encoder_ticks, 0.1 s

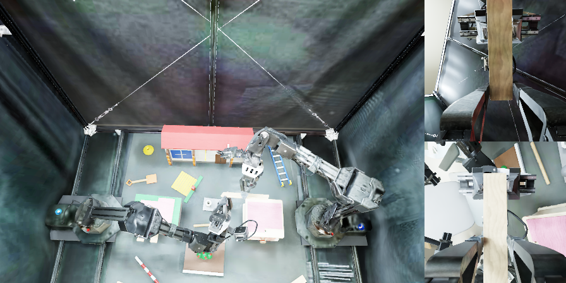R joints -33 -2 -1 45 100 -2, 39 -119 313, -65 25 -72, 64 -33 -69, 25. L joints -12 46 -8 132 111 -38, 37 -57 282, 65 -25 72, 65 -32 -69, 27. Camera -216 4 1238, 43 -1 -90, 2 -100 2
1670,2026,2031,2558,3183,2030,25,1912,2575,1952,3550,3314,1618,27

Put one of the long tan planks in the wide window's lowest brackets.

1687,2059,1998,2538,3150,1997,14,1911,2579,1949,3547,3318,1621,41
